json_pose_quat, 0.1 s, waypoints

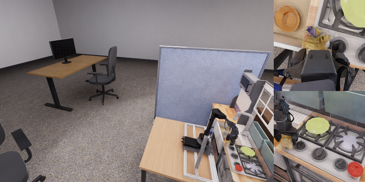R 226 112 36, 3 1 -100, 27 -96 -1, 56. Camera -249 -997 997, -31 84 -46, 94 34 0
{"arm": {"position": [0.226, 0.112, 0.036], "rotation": [0.005, -0.990, -0.138, -0.015], "gripper": 0.056}}

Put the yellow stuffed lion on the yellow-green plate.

{"arm": {"position": [0.226, 0.112, 0.027], "rotation": [0.003, -0.990, -0.138, -0.008]}}
